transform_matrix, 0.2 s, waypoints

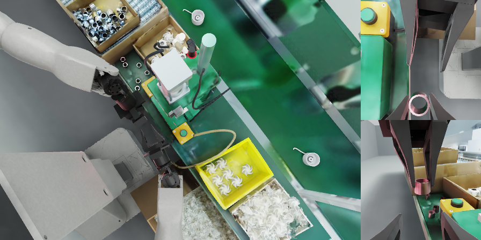R 331 50 125, 17 98 14, 99 -17 -1, 39. L 340 100 157, 1 -51 -86, -100 -1 -1, 20. Camera 397 -85 1117, 6 9 -99, 82 -58 -1
right matrix: -0.013 0.986 0.168 0.331 -0.142 -0.168 0.976 0.050 0.990 -0.011 0.142 0.125; gripper: 0.039
left matrix: 0.003 -1.000 0.011 0.340 -0.862 -0.008 -0.507 0.100 0.507 -0.008 -0.862 0.157; gripper: 0.020

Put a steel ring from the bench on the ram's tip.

right matrix: -0.017 0.985 0.171 0.334 -0.138 -0.171 0.976 0.059 0.990 -0.007 0.139 0.127; gripper: 0.040
left matrix: 0.008 -1.000 0.010 0.338 -0.867 -0.012 -0.499 0.101 0.499 -0.005 -0.867 0.156; gripper: 0.000
